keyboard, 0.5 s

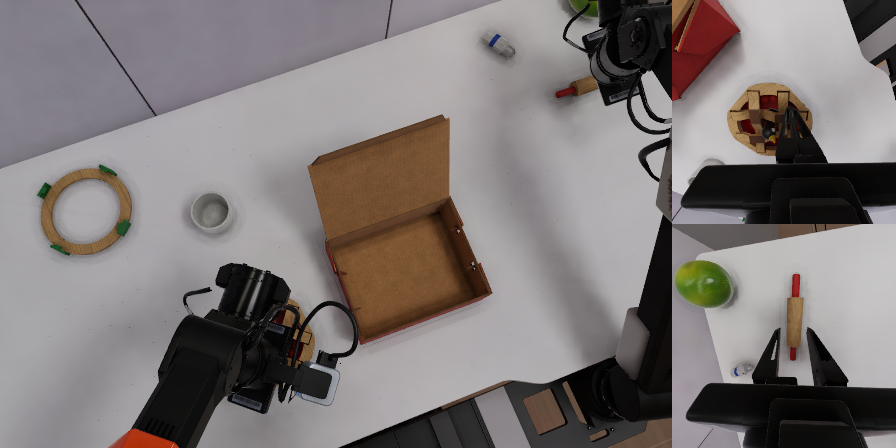R 414 790 450, 28 90 33, 32 23 -92, 34. L -74 787 6, 22 97 -7, -30 0 -96, 0. Camera 843, 0 97 26, 100 0 0

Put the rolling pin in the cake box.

R> a3 f14
